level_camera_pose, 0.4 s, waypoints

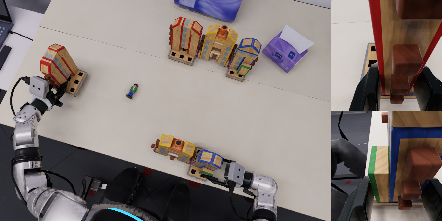R 132 810 58, -89 32 32, 34 2 94, 47. L -348 778 331, 32 39 86, 94 2 -35, 31. Camera 857, 0 96 29, 100 0 0
R533703265411532532534502594047 L413694333532539586594502465031

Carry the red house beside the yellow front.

R533703265411532532534502594004 L440688325573537558563500422000
